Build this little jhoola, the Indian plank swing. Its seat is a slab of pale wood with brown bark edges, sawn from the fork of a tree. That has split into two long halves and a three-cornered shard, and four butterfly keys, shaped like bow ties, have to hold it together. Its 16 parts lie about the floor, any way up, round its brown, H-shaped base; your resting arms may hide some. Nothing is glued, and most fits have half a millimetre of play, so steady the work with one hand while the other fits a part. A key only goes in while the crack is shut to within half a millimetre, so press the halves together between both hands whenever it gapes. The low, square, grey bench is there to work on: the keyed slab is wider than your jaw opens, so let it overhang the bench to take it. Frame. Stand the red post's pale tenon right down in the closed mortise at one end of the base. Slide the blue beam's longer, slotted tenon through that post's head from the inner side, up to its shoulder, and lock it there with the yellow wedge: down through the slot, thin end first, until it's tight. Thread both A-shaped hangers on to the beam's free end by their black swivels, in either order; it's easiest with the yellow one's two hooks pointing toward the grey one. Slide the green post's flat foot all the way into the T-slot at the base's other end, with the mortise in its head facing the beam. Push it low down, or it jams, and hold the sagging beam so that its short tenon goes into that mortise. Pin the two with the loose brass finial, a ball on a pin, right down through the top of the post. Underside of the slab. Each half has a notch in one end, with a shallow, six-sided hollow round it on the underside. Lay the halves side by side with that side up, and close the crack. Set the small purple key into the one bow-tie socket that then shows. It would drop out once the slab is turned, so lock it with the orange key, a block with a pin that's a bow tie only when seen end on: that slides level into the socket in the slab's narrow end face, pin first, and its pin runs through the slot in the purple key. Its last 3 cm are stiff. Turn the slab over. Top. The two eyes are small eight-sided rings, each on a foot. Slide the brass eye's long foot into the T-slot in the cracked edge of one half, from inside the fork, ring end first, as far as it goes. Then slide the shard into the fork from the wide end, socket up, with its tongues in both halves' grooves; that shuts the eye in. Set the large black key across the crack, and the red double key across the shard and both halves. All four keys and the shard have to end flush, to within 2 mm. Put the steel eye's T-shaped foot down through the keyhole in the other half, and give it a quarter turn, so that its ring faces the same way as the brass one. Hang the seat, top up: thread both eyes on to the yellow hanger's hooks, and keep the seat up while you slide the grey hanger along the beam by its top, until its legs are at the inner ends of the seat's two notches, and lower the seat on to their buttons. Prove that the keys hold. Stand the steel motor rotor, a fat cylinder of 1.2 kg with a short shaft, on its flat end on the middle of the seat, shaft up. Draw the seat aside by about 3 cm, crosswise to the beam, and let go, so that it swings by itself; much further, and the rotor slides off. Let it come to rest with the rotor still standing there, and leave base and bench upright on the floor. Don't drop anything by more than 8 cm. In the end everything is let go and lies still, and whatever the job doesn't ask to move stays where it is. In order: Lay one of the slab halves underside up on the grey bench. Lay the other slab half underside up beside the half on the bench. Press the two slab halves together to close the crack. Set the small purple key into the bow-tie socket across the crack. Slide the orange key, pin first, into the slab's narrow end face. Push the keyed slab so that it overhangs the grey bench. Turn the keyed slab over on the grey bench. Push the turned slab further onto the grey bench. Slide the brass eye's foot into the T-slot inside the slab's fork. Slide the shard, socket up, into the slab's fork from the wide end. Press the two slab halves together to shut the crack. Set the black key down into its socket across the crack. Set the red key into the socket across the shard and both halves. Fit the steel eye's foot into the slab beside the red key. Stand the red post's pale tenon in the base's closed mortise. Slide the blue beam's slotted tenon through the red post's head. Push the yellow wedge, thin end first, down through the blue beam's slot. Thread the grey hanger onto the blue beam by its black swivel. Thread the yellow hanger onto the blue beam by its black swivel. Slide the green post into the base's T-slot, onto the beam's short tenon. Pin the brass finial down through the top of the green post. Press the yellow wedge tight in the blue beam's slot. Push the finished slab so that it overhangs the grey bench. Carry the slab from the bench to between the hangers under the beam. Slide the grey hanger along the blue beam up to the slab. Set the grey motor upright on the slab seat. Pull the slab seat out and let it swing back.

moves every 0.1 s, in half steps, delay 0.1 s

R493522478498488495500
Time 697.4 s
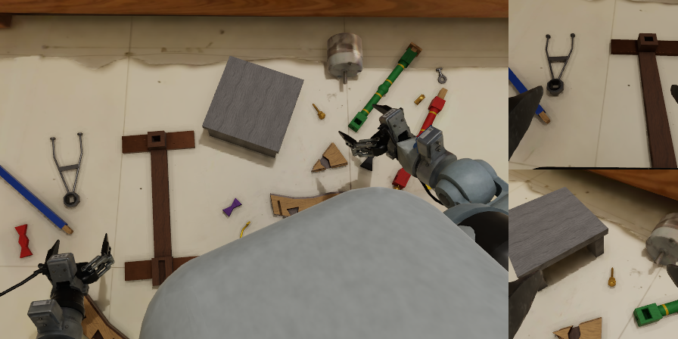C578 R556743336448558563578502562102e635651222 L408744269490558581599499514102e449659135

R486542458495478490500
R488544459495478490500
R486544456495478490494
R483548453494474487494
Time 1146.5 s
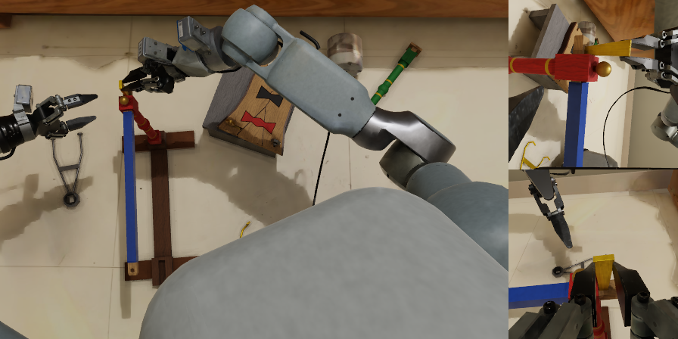C578 R432714342414549491493505600016e571691297 L423714331583535543534407510101e388616252

R501516498e512494509
R501512498e511492511
R503512497
R500504500
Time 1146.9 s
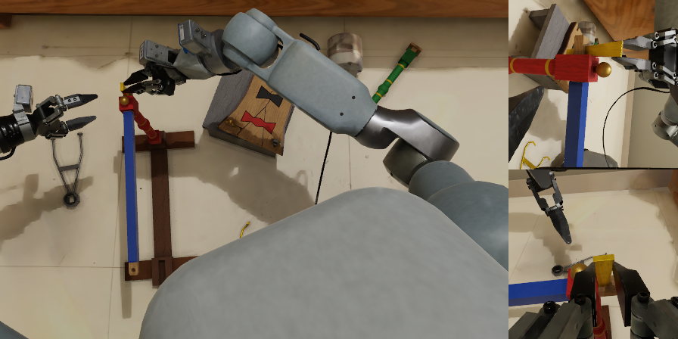C578 R432716342413549491493506600016e572690298 L423714331583535543534407510101e388616252

hold
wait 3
R500502500500500500514
R500502500500500500507
R500502500500500500505
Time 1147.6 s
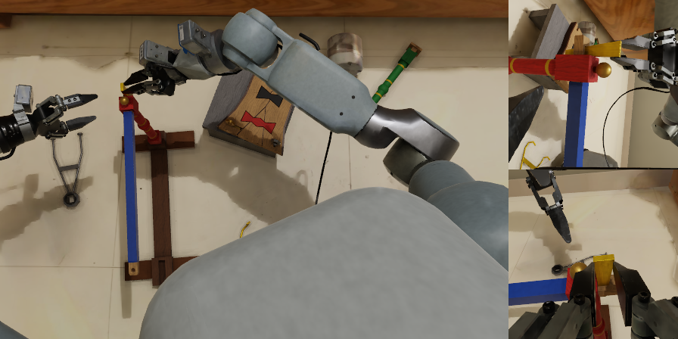C578 R432716342414550491493506600020e572690298 L423714331583535543534407510101e388616252

hold
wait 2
R519476501
R539452504
R528460504
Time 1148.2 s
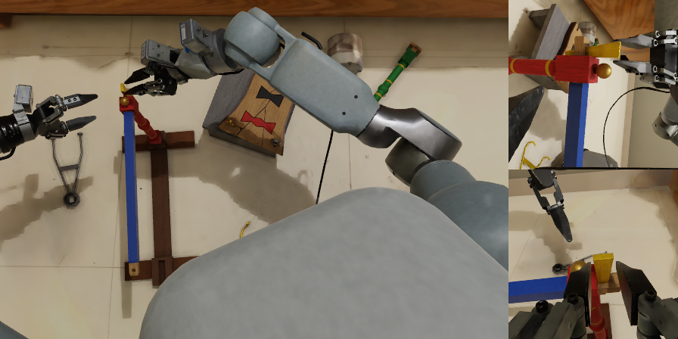C578 R435714342414550491493506600023e573690299 L423714331583535543534407510101e388616252

R509484499
R500500494
R500500496
R500500496
R500500496
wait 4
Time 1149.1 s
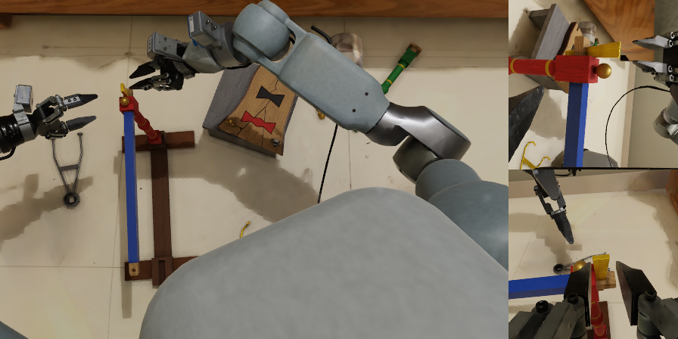C578 R437711343414550491493505600023e576689299 L423714331583535543534407510101e387615251

R501496498500504494490 L489506472500500506500
R501492498502508488490 L478510445498498512500
R496484499504508489493 L471512434498498512500
R496482499506506489492 L476510433498500512500
R504488501507506486493 L476510433498500512500
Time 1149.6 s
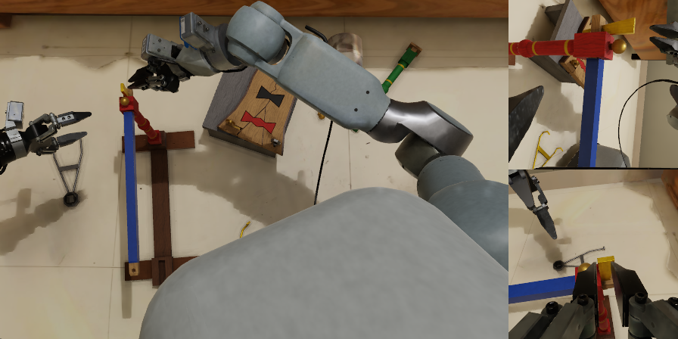C578 R437709341417555495499507600012e578685303 L419717322580542543542410511101e385611245

R506494502508506484500 L475508435498498512500
R501492496507506486495 L475510435498498512500
R503490499507506486500 L476510433498498512500
R504488501507506486500e497408561 L477510436498498512500
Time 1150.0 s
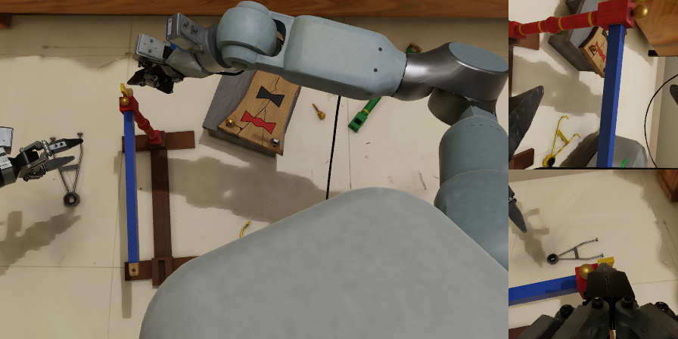C578 R437707341422563501505505600000e584666321 L413719309575550543550414512101e382605236

R496494505507506488500 L477510436498500512500
R489502507507506488500 L475510435498500512500
R484506503504506489500e465438536 L475510435498498512500e488488434
R481510506505504493500e466452528 L475510435498498510500e490492424
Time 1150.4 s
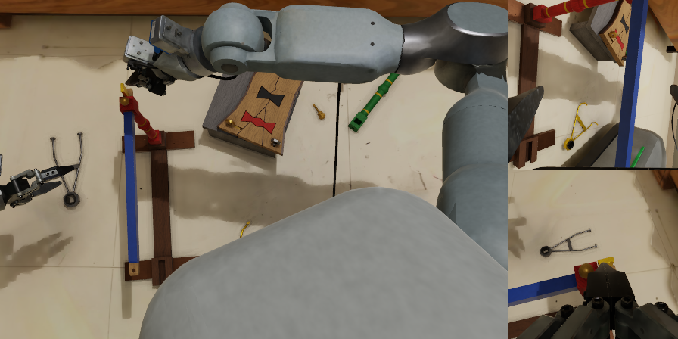C578 R436707340428569506511502599000e581653329 L408722296570557543558420514101e380600226

R479518511 L478508438498498510500
R479524509 L478508445498498510500
R486514510e480474514 L487504465500500506500e498502444
R493506508e487462517 L488504470500500506500e497508439
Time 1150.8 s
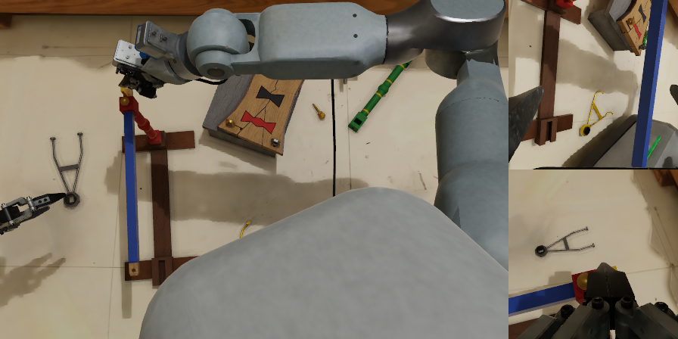C578 R432711340429570508512501599000e576648333 L403724284565563542563424515101e379598214

R500500511 L488500474500498506500
R499498508 L490502475
R500498506e493464512 L494504476499500504500
R498496506e490454515 L492504480e501514451
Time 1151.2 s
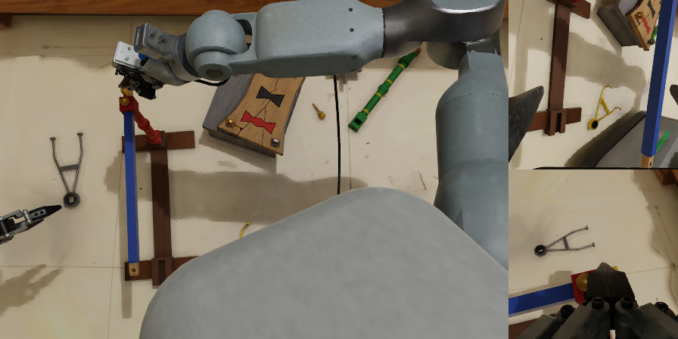C578 R432712341429570508512501599000e574643335 L401725278563566542566427516101e379599205

R501496509 L495502485501500503500e501518447
L495500492503498503500
Re490462509 L495498492
Re489452513 L494502487499498502500
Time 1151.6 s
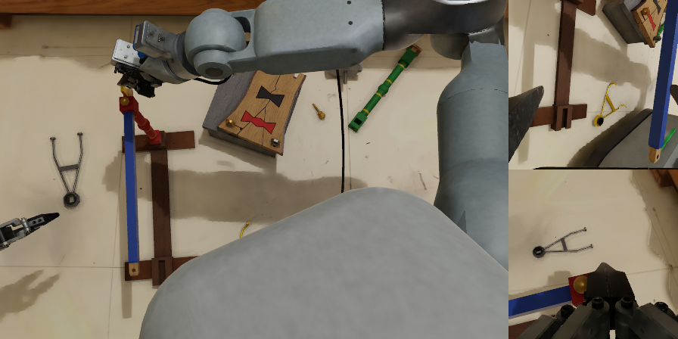C578 R431711341429570508512500599000e573638336 L400725275561567542568428516101e379601197

R502500505 L494504487e503510469
L499502491e503510475
hold
hold
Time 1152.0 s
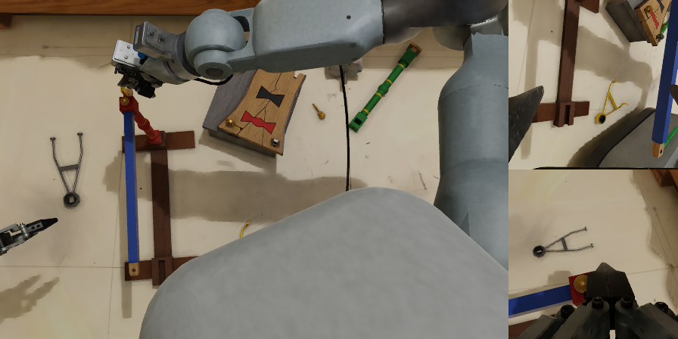C578 R431711341430571509512500599000e572634337 L399726273560568542568429517101e379602194

hold
hold
hold
hold
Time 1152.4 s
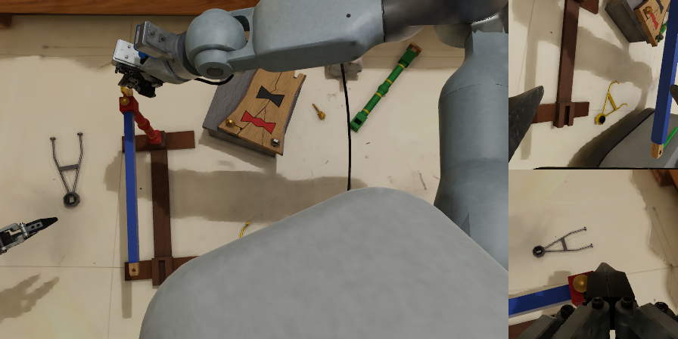C578 R432711342430570509512500599000e572633337 L399726273560568542568429517101e379602194

R500506500
R501512498
R501514498
R501516496e490480505
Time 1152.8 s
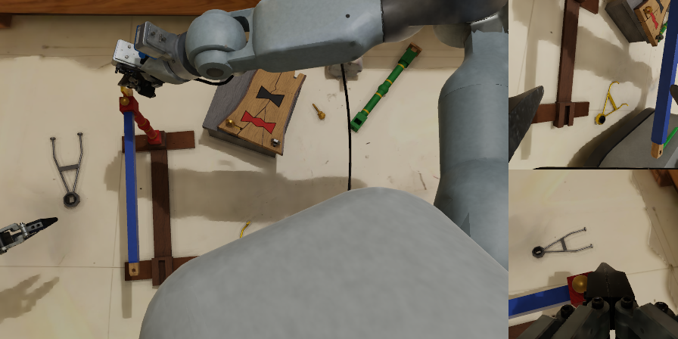C578 R431712342429570509512500599000e572633338 L399726273560568542568429517101e379602194

R501516498e487476506
R504514501
R506512502
R507516498
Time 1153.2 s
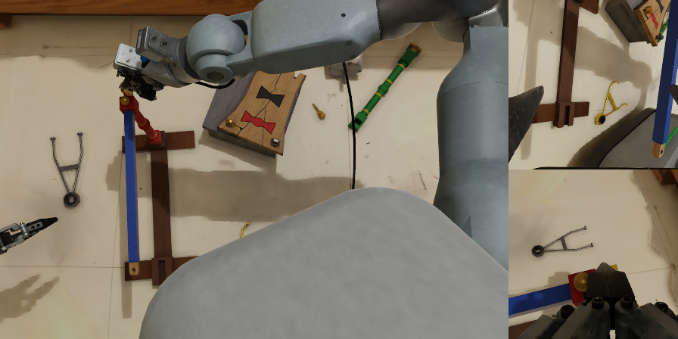C578 R431714341429570509512500599000e570631338 L399726273560568542568429517101e379602194

R505516498
R507520498e493490502
R507518498e493488502
R510520497
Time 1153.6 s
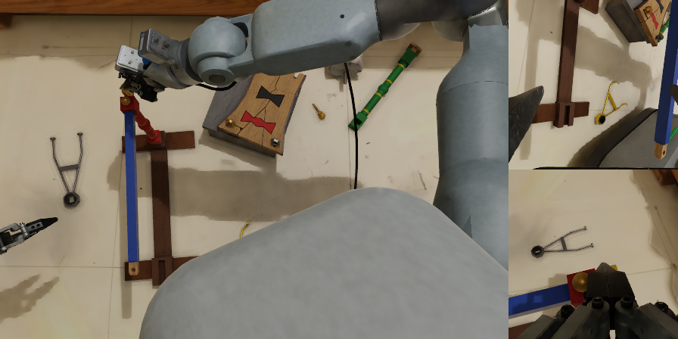C578 R431715342429569509512500599000e570630338 L399726273560568542568429517101e379602194

R510522495
R511526493
R513530494
R514522492
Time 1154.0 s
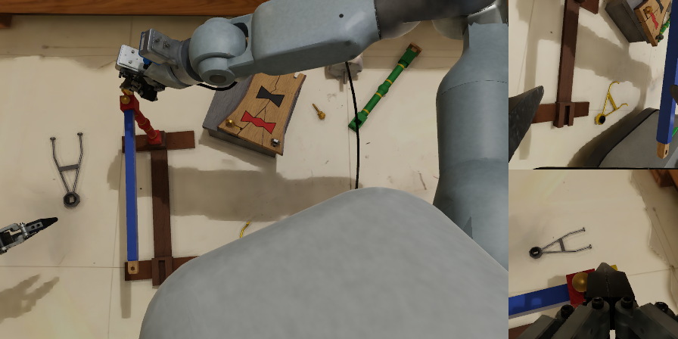C578 R431716342428569510512499599000e569629338 L399726273560568542568429517101e379602194

R514516490498498495500
R514510490498498495500
R514506492498498495500
R511502493e499484502
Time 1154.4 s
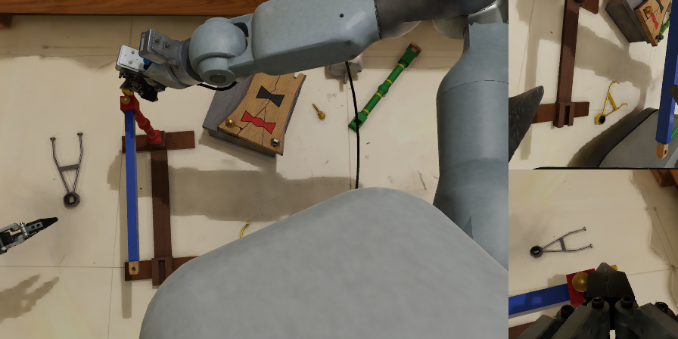C578 R431715342428569509512499599000e570629338 L399726273560568542568429517101e379602194

R510498497e499482502
R507492498
R503488497
R501484496
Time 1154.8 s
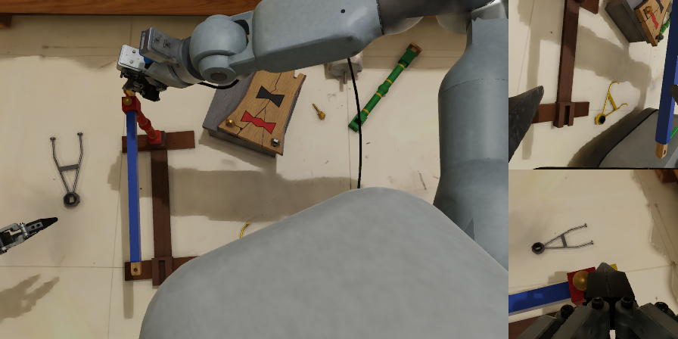C578 R433715341430570508511500599000e570626339 L399726273560568542568429517101e379602194

R501484498
R500482500
R501490503
R502496501e497486501
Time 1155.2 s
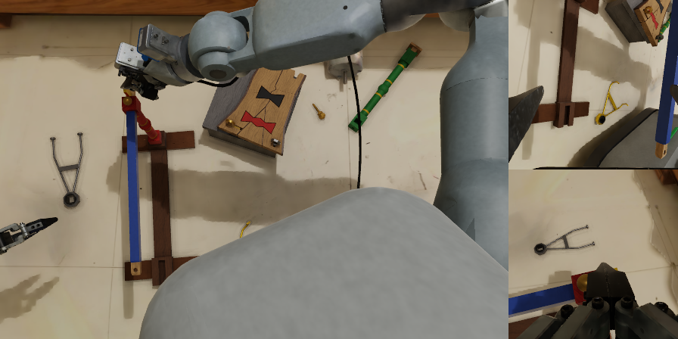C578 R432712341430571508511500599000e570625339 L399726273560568542568429517101e379602194

Re497488501
hold
hold
hold
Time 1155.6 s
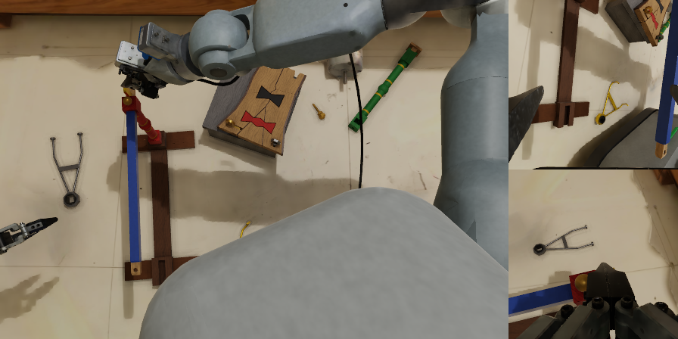C578 R433712341430571508511500599000e570623339 L399726273560568542568429517101e379602194

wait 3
L500500500499502502500e499498502
L503504497499504502500e499500502
L505508493499508504500e498500506
L506512489500512506500e499502508
L507516488499518508500e498502510
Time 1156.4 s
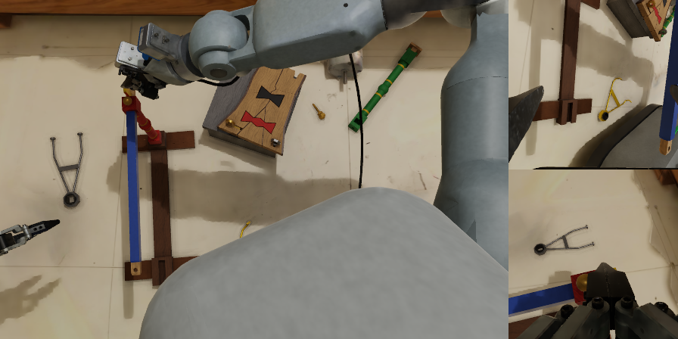C578 R433712341430571508511500599000e570623339 L399727272560569540571431514101e379602194

L510520485498522510500e497504514
L509522482498524510500e496504516
L510526480498526512500e496506516
L508530478499530515500e496508518
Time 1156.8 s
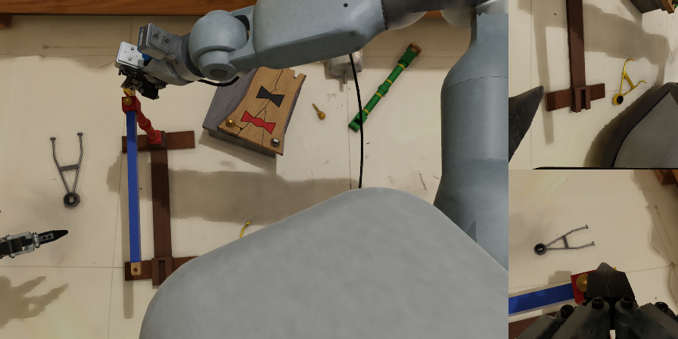C578 R433712341430571508511500599000e570623339 L401731268561574529577436503101e379603197

L508532478499534515500e496508522
L509534476499536515500e495512524
L507536477501538515500e495514524
L505538476501540515500e495518524
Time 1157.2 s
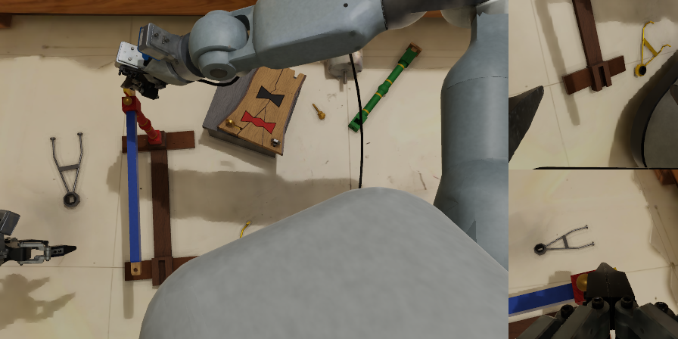C578 R433712341430571508511500599000e570623339 L402738262557581513582445484101e378605201

L502540477501544515500e495522526
L501542481501546513500e497524526
L499542485501546513500e497528526
L496544488503546514500e497528525
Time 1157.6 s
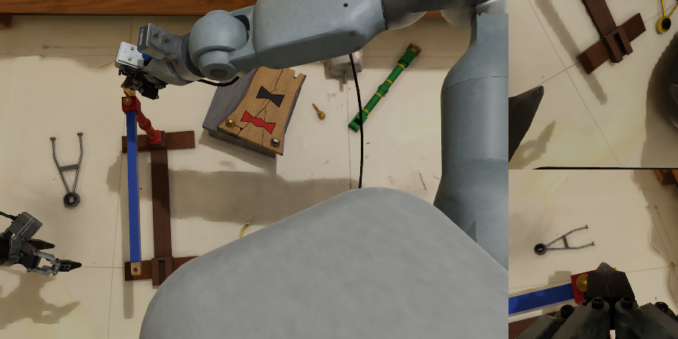C578 R433712341430571508511500599000e570623339 L402747257549587496578455457101e377610206

L494544493505548515500e497530525
L494546498505550515500e500534523
L496546505506550513500e500540523
L496546511508550512500e501542522
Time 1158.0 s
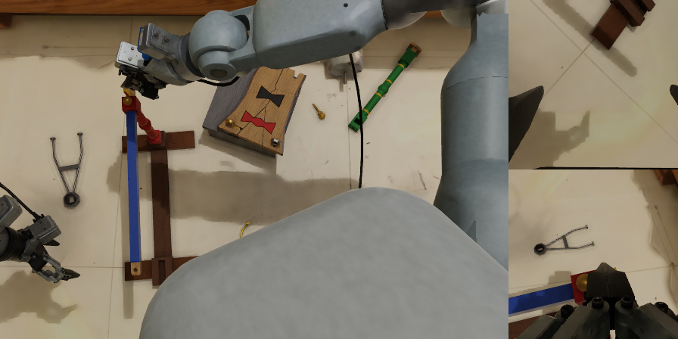C578 R433712341430571508511500599000e570623339 L399756255534593484562465430101e377616210

L496546516508550512500e502544518
L496546522508548512500e503548516
L500546530510548512500e505550515
L501544532510546512500e507550511
